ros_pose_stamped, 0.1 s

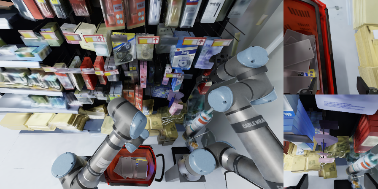R 371 -418 1164, 47 0 -88, -1 -100 -1, 88. L 254 14 479, 11 27 -96, 99 -15 7, 68. Camera -115 -31 1662, 63 -2 -78, -2 -100 1
right_pose: {position: {x: 0.3710, y: -0.4176, z: 1.1636}, orientation: {x: -0.970, y: 0.005, z: -0.242, w: 0.002}}
right_gripper: {position: 0.0876}
left_pose: {position: {x: 0.2539, y: 0.0136, z: 0.4787}, orientation: {x: -0.747, y: -0.649, z: -0.130, w: 0.065}}
left_gripper: {position: 0.0677}

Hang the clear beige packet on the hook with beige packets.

left_pose: {position: {x: 0.2459, y: 0.0225, z: 0.4006}, orientation: {x: -0.718, y: -0.683, z: -0.097, w: 0.089}}
left_gripper: {position: 0.0684}
